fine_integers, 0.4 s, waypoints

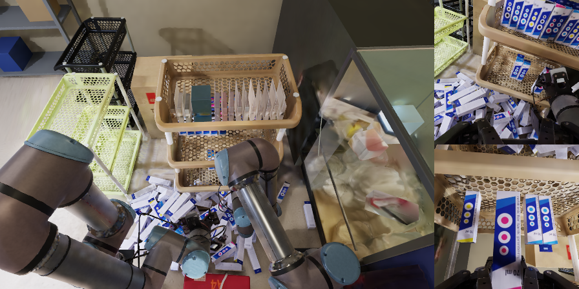R 483 -111 -83, 94 6 -32, -7 100 -3, 41. L 206 39 46, 70 -1 -71, 23 -94 24, 60. Camera -114 -22 1028, 56 0 -83, -1 -100 -1
48321,-11132,-8313,-867,18989,186,4059,20577,3878,4590,27462,4616,11214,5963

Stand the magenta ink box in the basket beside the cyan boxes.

54907,-12204,-12907,-219,18436,-56,13,20576,3868,4606,27464,4615,11213,5943
